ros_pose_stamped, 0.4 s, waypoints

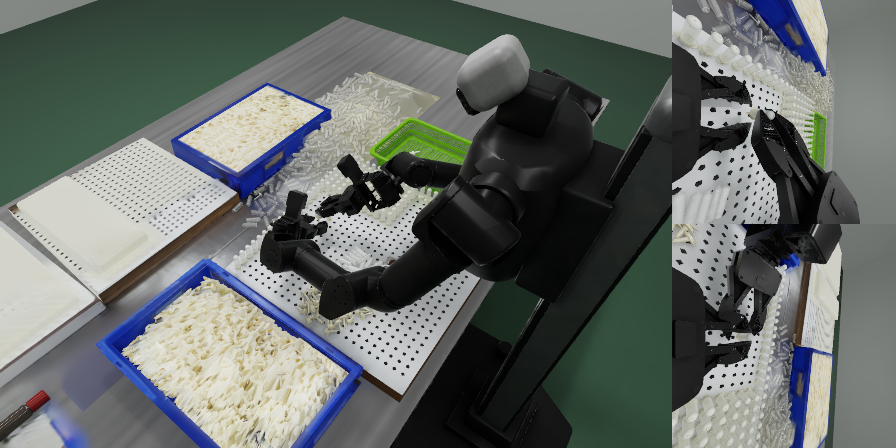R 512 9 86, 77 18 -61, 23 -97 0, 13. L 516 12 33, 14 -86 -50, -99 -16 0, 35. Camera -124 772 1075, 41 -55 -73, -80 -60 0
right_pose: {position: {x: 0.5123, y: 0.0094, z: 0.0863}, orientation: {x: -0.892, y: -0.102, z: -0.437, w: 0.050}}
right_gripper: {position: 0.0135}
left_pose: {position: {x: 0.5160, y: 0.0120, z: 0.0331}, orientation: {x: 0.660, y: -0.560, z: 0.381, w: 0.325}}
left_gripper: {position: 0.0355}

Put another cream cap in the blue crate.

right_pose: {position: {x: 0.5123, y: 0.0095, z: 0.0863}, orientation: {x: -0.892, y: -0.102, z: -0.438, w: 0.050}}
right_gripper: {position: 0.0039}
left_pose: {position: {x: 0.5168, y: 0.0116, z: 0.0328}, orientation: {x: 0.660, y: -0.560, z: 0.381, w: 0.324}}
left_gripper: {position: 0.0000}
